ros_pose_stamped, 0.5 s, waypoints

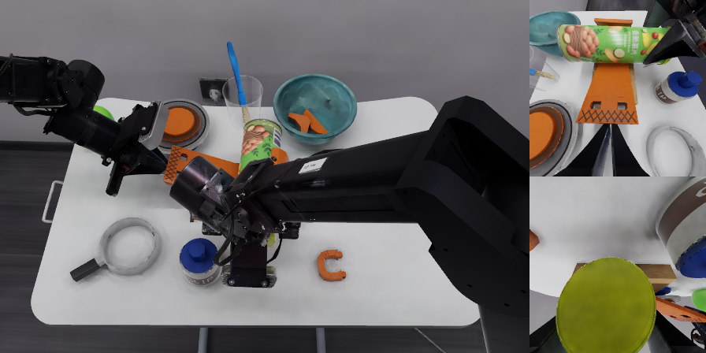R 292 -4 75, 47 -5 -88, 6 100 -2, 67. L 375 142 81, -9 -75 -66, -99 9 3, 0. Camera -33 -27 708, 53 1 -85, 0 -100 -1
right_pose: {position: {x: 0.2920, y: -0.0036, z: 0.0753}, orientation: {x: 0.027, y: 0.969, z: -0.018, w: 0.244}}
right_gripper: {position: 0.0666}
left_pose: {position: {x: 0.3750, y: 0.1425, z: 0.0811}, orientation: {x: 0.618, y: -0.669, z: 0.266, w: 0.316}}
left_gripper: {position: 0.0000}

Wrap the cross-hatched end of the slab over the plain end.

right_pose: {position: {x: 0.2921, y: -0.0038, z: 0.0754}, orientation: {x: 0.028, y: 0.969, z: -0.018, w: 0.245}}
right_gripper: {position: 0.0500}
left_pose: {position: {x: 0.3766, y: 0.1109, z: 0.1341}, orientation: {x: 0.585, y: -0.689, z: 0.273, w: 0.329}}
